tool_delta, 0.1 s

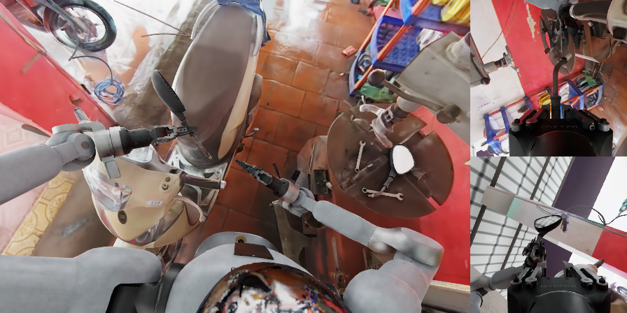R 16 717 258, -80 -49 34, -27 81 52, 28. L -119 584 310, 88 32 34, -41 88 23, 20. Camera 962, 0 93 36, 100 0 0

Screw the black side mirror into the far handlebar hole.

R493519472492514490501 L487511476491488492480
